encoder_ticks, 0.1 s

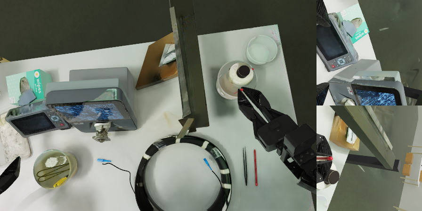R joints 99 -94 -55 -136 -57 -8 -30, 413 -182 203, 81 42 -41, 50 -86 11, 5. L joints 33 7 61 -139 1 44 -76, 263 454 209, 76 -29 -59, -36 -93 0, 92. Camera 284 -1 840, 14 7 -99, 0 -100 -7
3171,975,1427,499,1404,1962,1706,5,2423,2129,2745,467,2057,2554,1179,92

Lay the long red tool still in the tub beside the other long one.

3074,1087,1340,363,1233,2166,1734,0,2423,2129,2745,467,2057,2554,1179,92
